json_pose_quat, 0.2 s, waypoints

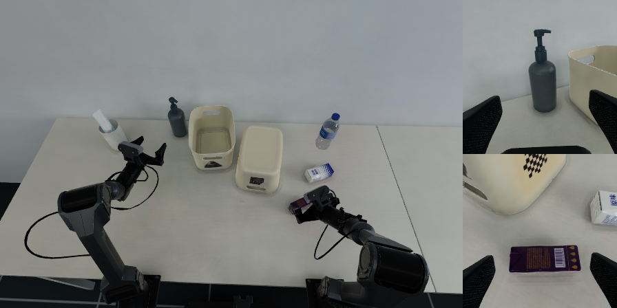R 294 -263 75, 62 32 -72, 45 -89 -2, 104. L 492 315 160, 94 -31 -12, -31 -95 -1, 92. Camera -81 -6 952, 56 2 -83, 2 -100 -1
{"right": {"position": [0.294, -0.263, 0.075], "rotation": [0.094, -0.902, -0.211, -0.365], "gripper": 0.104}, "left": {"position": [0.492, 0.315, 0.160], "rotation": [0.101, 0.738, -0.122, 0.656], "gripper": 0.092}}

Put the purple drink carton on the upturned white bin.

{"right": {"position": [0.302, -0.261, 0.056], "rotation": [0.097, -0.897, -0.211, -0.375], "gripper": 0.105}}
